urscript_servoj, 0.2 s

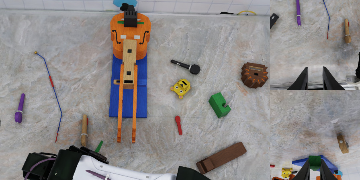R joints 74 131 111 -68 31 -82, 208 101 64, 52 -14 -85, 39 92 9, 13. L joints 6 69 80 -83 8 4, 229 306 237, 33 -11 -94, 1 -99 12, 18. Camera 1 8 841, 47 -2 -88, 1 -100 2
servoj([1.2988, 2.2939, 1.9310, -1.1892, 0.5440, -1.4244]) # right
rq_move(219) # right
servoj([0.1043, 1.2036, 1.3920, -1.4408, 0.1453, 0.0680]) # left
rq_move(205) # left

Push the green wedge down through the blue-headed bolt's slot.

servoj([1.2537, 2.2282, 1.9201, -1.0904, 0.5997, -1.1446]) # right
rq_move(255) # right
servoj([0.1043, 1.2036, 1.3920, -1.4408, 0.1453, 0.0691]) # left
rq_move(207) # left
